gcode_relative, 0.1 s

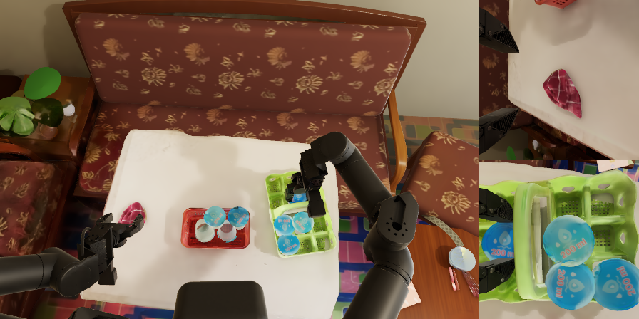R 491 -208 80, 0 1 -100, -17 99 1, 53. L 370 339 142, 64 3 -77, -4 100 1, 85. Camera 58 -40 1220, 45 3 -90, 6 -100 0

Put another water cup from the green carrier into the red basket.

T1 G91 G1 X-0.4 Y0.0 Z13.8 A0.0 B0.0 C0.0 S42.7
T2 G91 G1 X0.0 Y0.0 Z0.0 A0.0 B0.0 C0.0 S85.3
